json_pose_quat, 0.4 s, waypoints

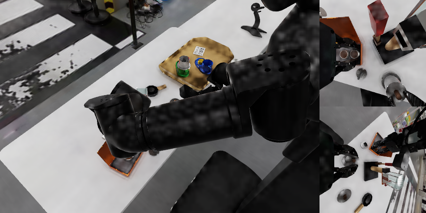R 313 57 78, 52 42 -75, 62 -78 0, 30. L 394 228 21, 1 -1 -100, -98 -21 0, 39. Camera 5 535 918, 38 -48 -79, -78 -62 0
{"right": {"position": [0.313, 0.057, 0.078], "rotation": [0.119, -0.883, -0.308, -0.335], "gripper": 0.030}, "left": {"position": [0.394, 0.228, 0.021], "rotation": [0.003, 0.778, -0.628, 0.006], "gripper": 0.039}}

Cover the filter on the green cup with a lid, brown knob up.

{"right": {"position": [0.313, 0.057, 0.076], "rotation": [0.119, -0.882, -0.310, -0.336], "gripper": 0.000}, "left": {"position": [0.392, 0.230, 0.019], "rotation": [0.002, 0.778, -0.628, 0.004], "gripper": 0.000}}
